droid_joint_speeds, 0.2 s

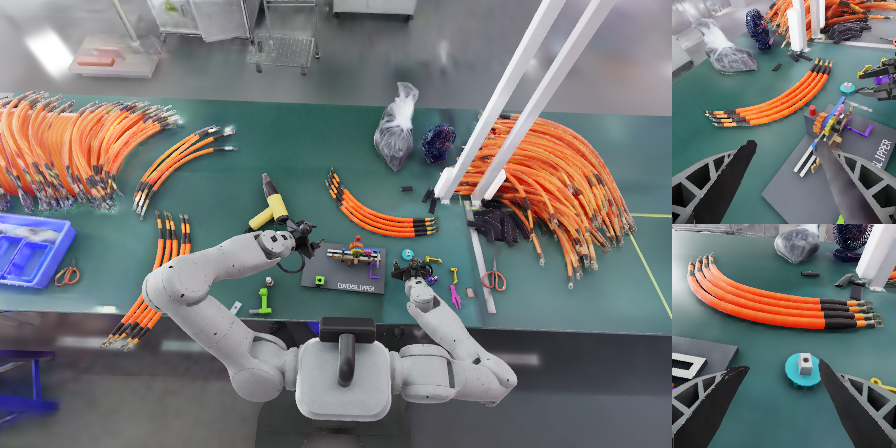R joints -92 -34 57 -106 56 11 -27, 482 -256 65, 85 8 -51, 11 -99 3, 68. L joints -58 -52 78 -121 -102 -7 -3, 468 94 289, 55 -55 -62, -80 -57 -20, 58. Camera -104 26 1395, 48 0 -88, 3 -100 1

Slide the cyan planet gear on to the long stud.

[-0.10, 0.05, 0.06, 0.29, 0.05, -0.35, 0.30, 0.17, 0.00, 0.00, 0.00, 0.00, 0.00, 0.00, 0.00, 0.28]
